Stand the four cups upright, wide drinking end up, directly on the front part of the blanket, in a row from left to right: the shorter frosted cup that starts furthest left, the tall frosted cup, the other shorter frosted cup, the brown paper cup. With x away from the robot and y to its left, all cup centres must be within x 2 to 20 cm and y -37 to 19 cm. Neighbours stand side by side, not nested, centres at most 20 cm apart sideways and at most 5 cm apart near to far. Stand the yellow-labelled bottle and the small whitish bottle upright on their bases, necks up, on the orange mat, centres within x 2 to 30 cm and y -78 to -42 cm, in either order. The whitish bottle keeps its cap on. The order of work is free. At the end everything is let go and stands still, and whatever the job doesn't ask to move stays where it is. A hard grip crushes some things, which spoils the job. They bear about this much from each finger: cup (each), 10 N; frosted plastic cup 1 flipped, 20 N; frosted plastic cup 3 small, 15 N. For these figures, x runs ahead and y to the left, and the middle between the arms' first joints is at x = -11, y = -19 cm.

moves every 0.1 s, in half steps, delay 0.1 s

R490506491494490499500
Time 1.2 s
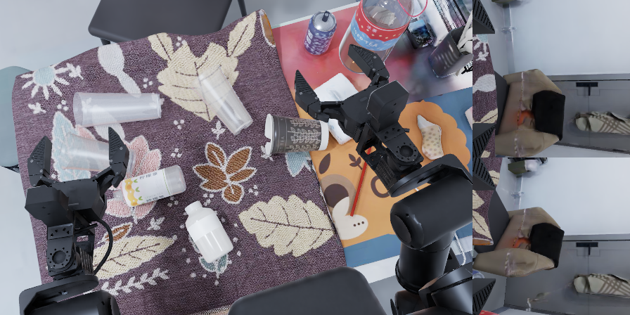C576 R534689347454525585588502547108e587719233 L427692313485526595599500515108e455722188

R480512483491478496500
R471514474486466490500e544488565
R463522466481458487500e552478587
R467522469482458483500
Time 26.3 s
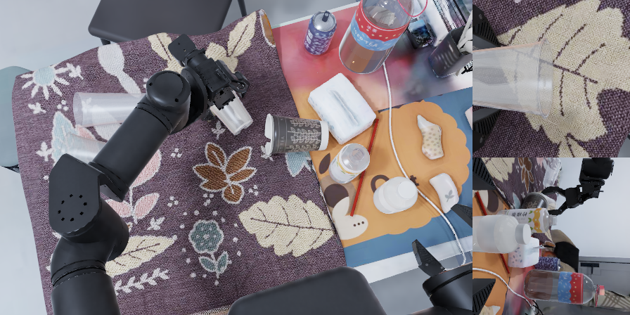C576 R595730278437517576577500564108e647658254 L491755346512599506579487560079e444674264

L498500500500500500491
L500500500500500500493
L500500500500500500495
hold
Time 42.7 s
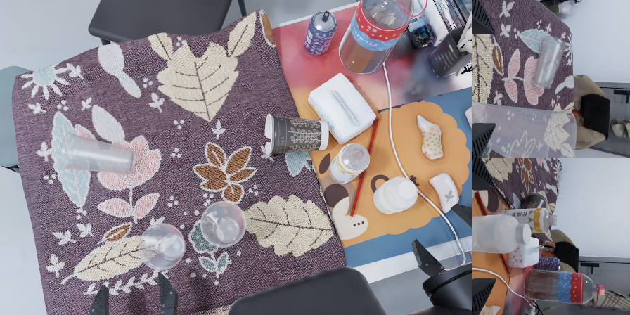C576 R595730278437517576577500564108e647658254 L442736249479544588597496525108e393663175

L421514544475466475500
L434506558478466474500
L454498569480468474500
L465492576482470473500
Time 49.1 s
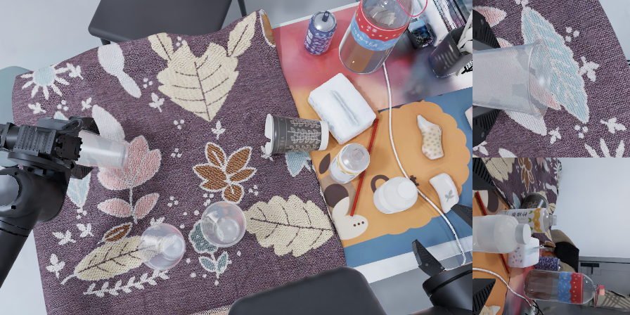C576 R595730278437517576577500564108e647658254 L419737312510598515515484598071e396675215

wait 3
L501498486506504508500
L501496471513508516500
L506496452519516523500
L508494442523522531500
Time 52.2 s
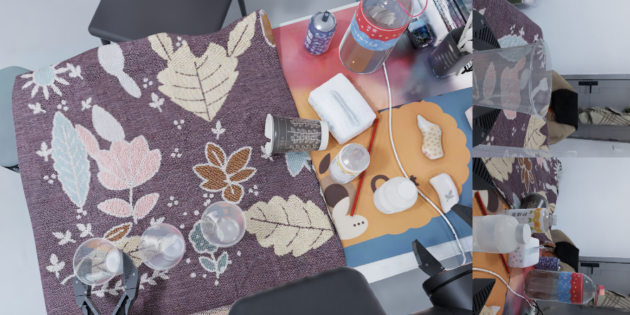C576 R595730278437517576577500564108e647658254 L431738258487516598599499514071e395672177

L505504497
L503502497
L503502497
L505502497
L503502497
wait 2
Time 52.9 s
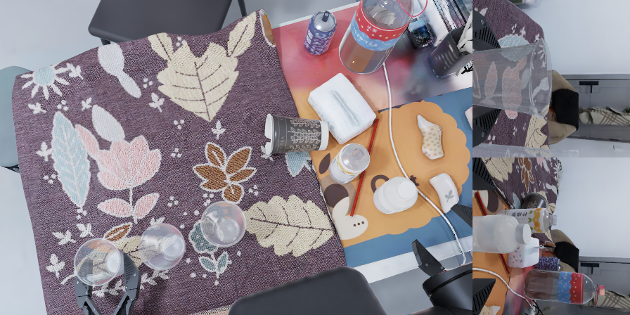C576 R595730278437517576577500564108e647658254 L431738257487516598599499514071e395672177

hold
hold
R484486506501494494500 L500500500500500500536
R466474512503486486500 L500500498500500500536
R444460527506478477500 L501500496500500500531
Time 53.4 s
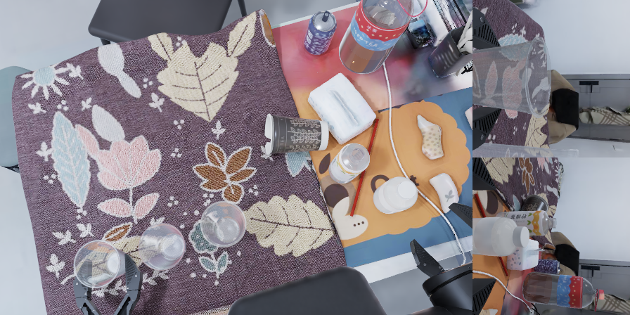C576 R592729279435519574575497566108e646654255 L431738257487516598599499513083e395672177

R427454535507474471500 L501500496500500500516
R416454549509470463500 L500496482500500500505
R406460555508468459500 L501492465
R404470561509468457500 L503482447
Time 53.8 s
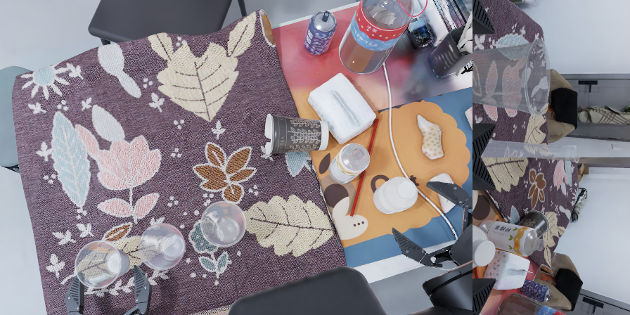C576 R577722286428533561557478579108e643633264 L432737255487515598599498513108e395672177

R402480560509470455500e422380557 L505474437
R404492563508472452500e412392554 L507468438
R401502558504472451500 L506464444
R409508558502478451500 L504470458
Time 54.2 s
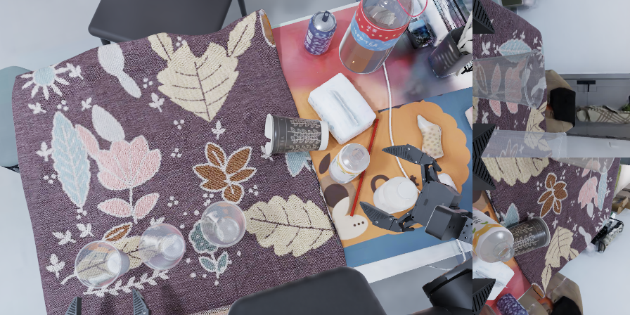C576 R559721300433555550530459586108e628610273 L433731243487515598599499513108e394667175

R412510556502482451500 L503478472
R418514549498484452500 L501488486
R420516546495486455500 L499496496
R430518542490492456500e372464532
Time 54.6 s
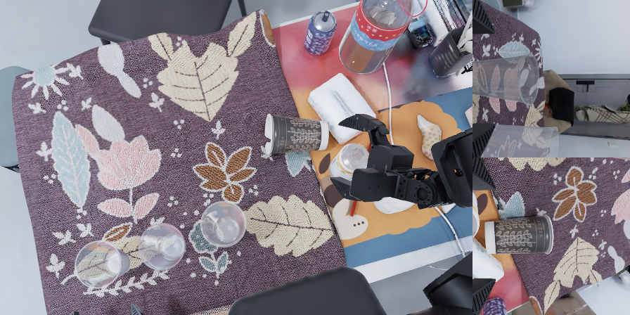C576 R545725312453577543507455589108e607596280 L434728238487516598599498513108e394664174

R436520542486498455500e360470523
R441516539478502455500
R450516537472506456500
R461508532471508466500e412514515
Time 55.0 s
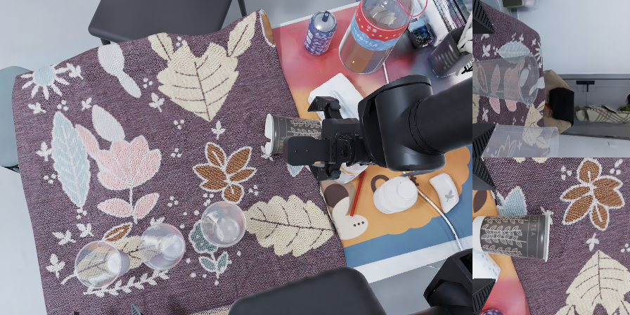C576 R536730319483594530496469595108e581591285 L434728238487516598599498513108e394664174

R473506524469510474500e454532528
R482504514475510483500
R484502513484508490500
R495502505491504494500e500520516
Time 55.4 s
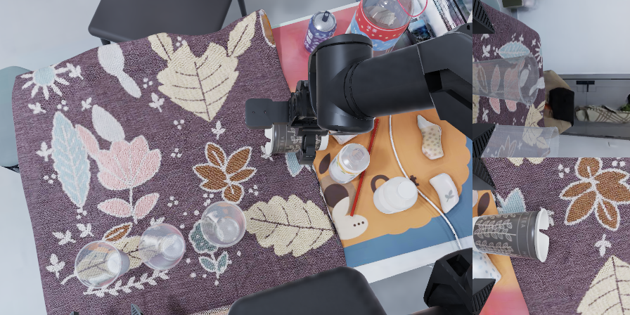C576 R532731323501599511499489599108e568594287 L434728238487516598599499513108e394663174

R497502505e515514514
R496502499
hold
hold
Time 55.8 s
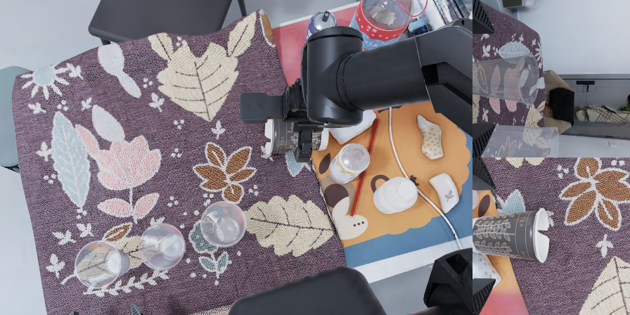C576 R532732324503600508500492600108e568596289 L434728238487516598599499513108e394663174

hold
R501524504500500500484
R502550507500498500484
R505572503498498500486e515566547
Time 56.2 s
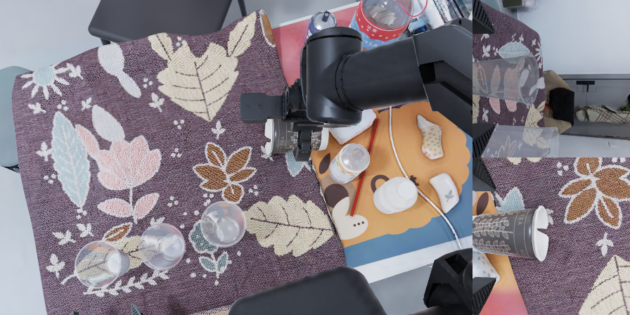C576 R531734325503600509500491600102e568598291 L434728238487516598599499513108e394663174

R505580503498498500493e520578552
R500572498
R499562496
R500544500
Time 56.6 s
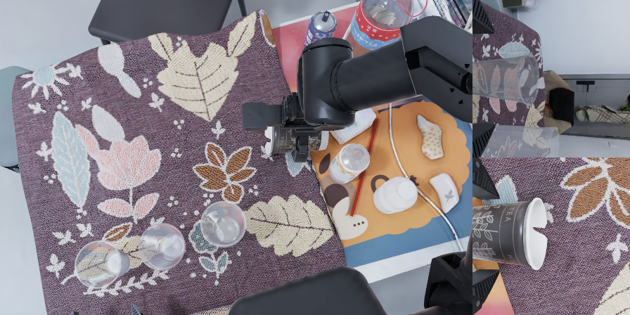C576 R532748326503600509498491600091e570610299 L434728238487516598599499513108e394663174

R502532500e514538518
R500516500e517526513
R497506497
hold
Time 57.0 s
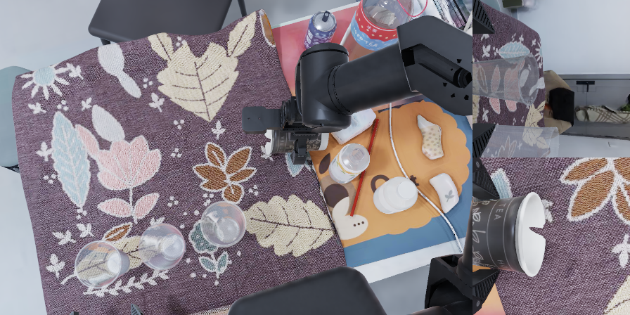C576 R532753326503600508498492600091e571616302 L434728238487516598599499513108e394663174

hold
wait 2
R500500500500500500495
R500500500500500500495
R500500500500500500494
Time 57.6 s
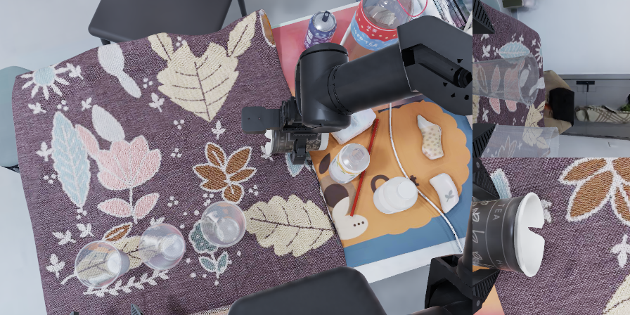C576 R532753326503600508498492600090e571616302 L434728238487516598599499513108e394663174

R500500500500500500494
R500500500500500500494
R500500500500500500494
R500500500500500500495
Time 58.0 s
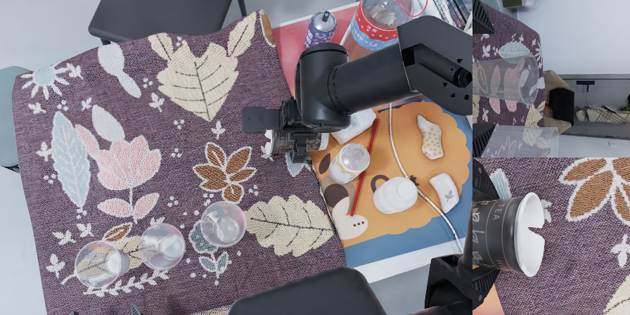C576 R532753326503600508498492600083e571616302 L434728238487516598599499513108e394663174

hold
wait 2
R500480498
R499460498
R496438501
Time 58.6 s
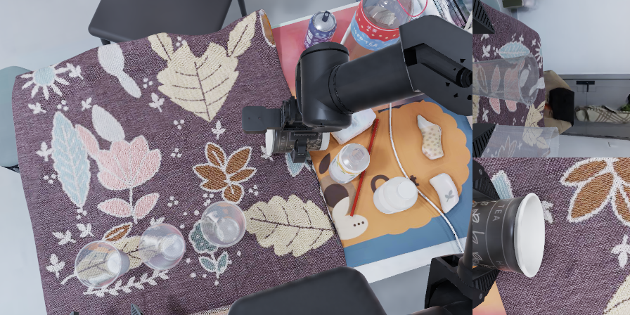C576 R533751326503600508498492600081e572614301 L434728238487516598599499513108e394663174

R496426501e532460481
R498430501e533464482
R494440500
R496468499
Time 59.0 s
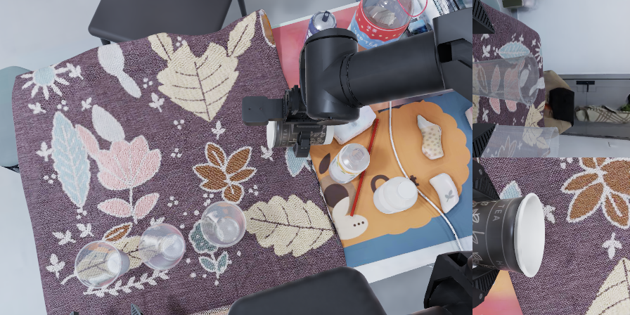C576 R532739325503600508499492600081e576608298 L434728238487516598599499513108e394663174

R498488501
hold
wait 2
R483486487502500507500
R464472479502502515500
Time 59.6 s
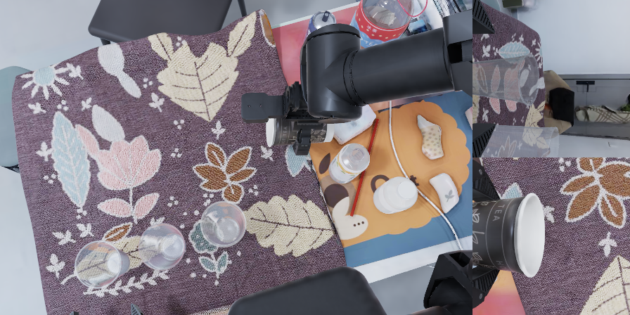C576 R532735325502600509499491600081e579605296 L434728238487516598599499513108e394663174

R450454461504502532500
R451446450508504543500
R468456432507508553500
R481466427508510558500
